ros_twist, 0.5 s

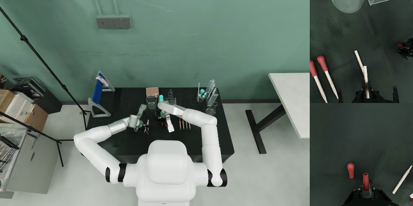R 465 16 40, 1 12 -99, -42 90 11, 13. L 416 139 54, 27 -28 -92, -23 -95 22, 5. Camera -120 35 1283, 53 3 -85, 4 -100 -1

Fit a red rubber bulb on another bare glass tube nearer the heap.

right_twist: {linear: {x: -0.032, y: 0.026, z: 0.033}, angular: {x: 0.33, y: 0.13, z: -0.60}}
right_gripper: {position: 0.000}
left_twist: {linear: {x: -0.050, y: -0.016, z: 0.013}, angular: {x: -0.35, y: 0.11, z: -0.38}}
left_gripper: {position: 0.000}
